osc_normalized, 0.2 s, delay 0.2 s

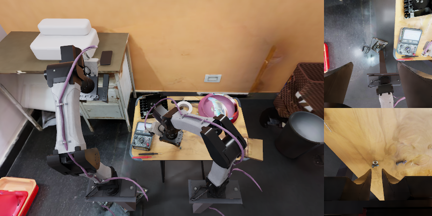R 205 -68 36, 3 2 -100, 96 -29 2, 20. L 273 269 312, 48 -1 -88, -3 -100 -1, 87. Camera -178 -24 905, 57 4 -82, 2 -100 -3

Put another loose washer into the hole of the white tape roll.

[-0.007, 0.016, -0.102, -0.042, 0.045, 0.005, 0.55, 0.000, 0.000, 0.000, 0.000, 0.000, 0.000, -1.00]
